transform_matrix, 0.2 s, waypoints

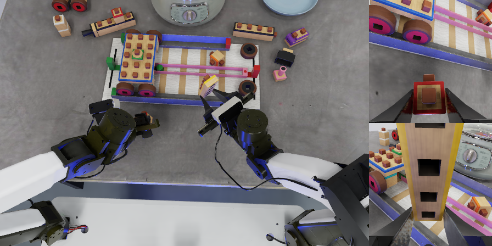R 335 -72 111, 78 57 -26, 61 -79 11, 31. L 264 95 99, 64 -28 -72, 6 -91 41, 31. Camera -2 -28 795, 35 2 -94, 3 -100 -1
right matrix: 0.147 0.610 0.779 0.335 0.243 -0.785 0.570 -0.072 0.959 0.106 -0.264 0.111; gripper: 0.031
left matrix: 0.767 0.058 0.639 0.264 0.303 -0.910 -0.282 0.095 0.565 0.410 -0.716 0.099; gripper: 0.031

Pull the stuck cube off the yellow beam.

right matrix: 0.148 0.611 0.778 0.335 0.243 -0.785 0.570 -0.072 0.959 0.105 -0.264 0.110; gripper: 0.000
left matrix: 0.731 0.201 0.652 0.246 0.332 -0.940 -0.082 0.112 0.596 0.277 -0.754 0.081; gripper: 0.000
